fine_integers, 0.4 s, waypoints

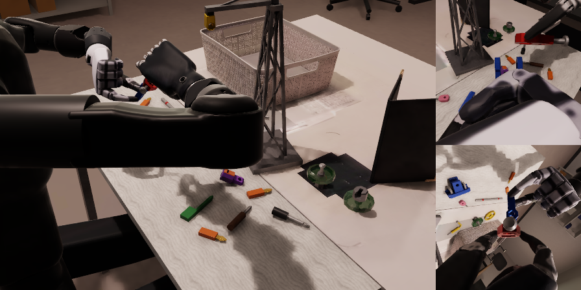R 338 34 240, 20 79 -57, -52 58 63, 30, tips 6 93 171, 8 145 179, -12 101 122, -23 102 121, -37 101 123. L 316 81 189, 58 -67 -47, -71 -70 12, 31, tips 29 107 163, 31 161 168, 30 111 106, 50 114 101, 65 118 97. Camera 47 -779 683, 39 72 -58, 88 -48 -1
33781,3372,24040,-5516,24049,11451,3022,608,9253,17053,804,14467,17914,-1226,10121,12211,-2309,10169,12138,-3694,10097,12324,31566,8119,18913,21912,-8267,12313,3074,2912,10690,16317,3082,16139,16768,3010,11132,10635,4962,11410,10121,6534,11772,9680

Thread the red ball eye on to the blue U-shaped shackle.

33263,3719,23479,-5566,24028,11451,1933,607,9218,17063,804,14470,17914,-1225,10122,12205,-2309,10169,12138,-3694,10097,12324,31555,6959,18676,21888,-8727,12053,1807,2912,10540,16346,3082,16171,16773,3010,11132,10633,4962,11410,10121,6534,11772,9679
